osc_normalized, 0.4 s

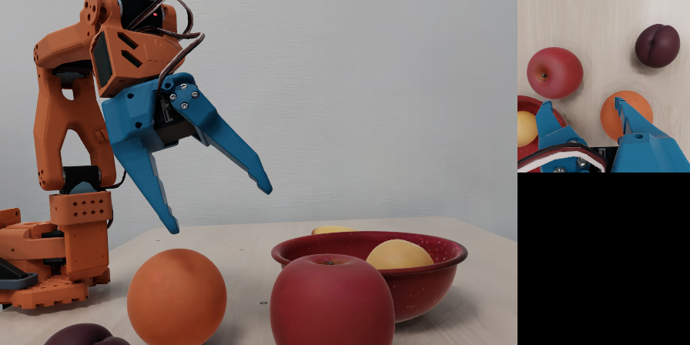R 162 -162 105, 24 -25 -94, -97 -10 -22, 59. Camera 225 -461 138, -6 100 -3, 100 6 -5

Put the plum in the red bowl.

[-0.201, -0.199, -0.004, 0.024, 0.178, 0.066, -0.20]
